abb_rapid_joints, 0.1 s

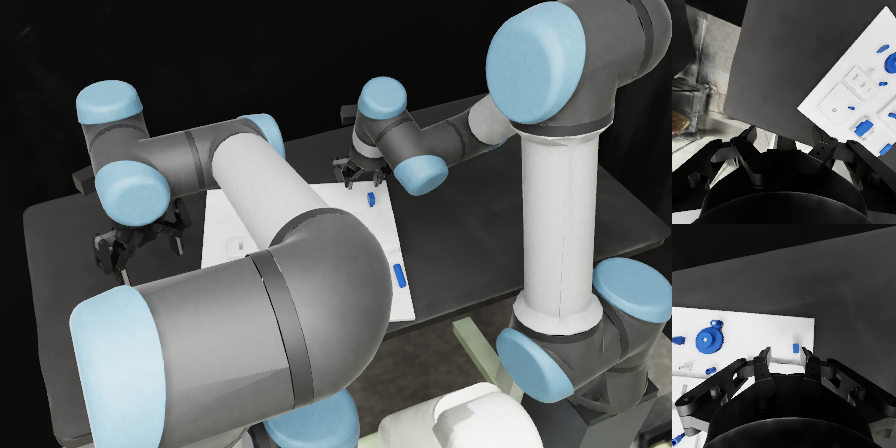R joints -172 -74 126 -163 -98 21, 523 -76 86, 38 -8 -92, -25 -97 -1, 46. L joints -182 -109 126 -108 -90 -22, 341 370 208, 0 0 -100, 34 -94 0, 85. Camera -441 413 974, 67 -30 -68, -41 -91 0
T_ROB_R: MoveAbsJ [-171.9,-74.5,125.8,-163.0,-97.9,20.8], vmax, fine, tool0;
T_ROB_R: g_MoveTo 45.9;
T_ROB_L: MoveAbsJ [-182.2,-108.7,126.4,-107.7,-90.1,-22.1], vmax, fine, tool0;
T_ROB_L: g_MoveTo 84.9;

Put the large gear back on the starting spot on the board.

T_ROB_R: MoveAbsJ [-169.6,-70.3,117.8,-154.4,-96.5,27.0], vmax, fine, tool0;
T_ROB_R: g_MoveTo 46.0;
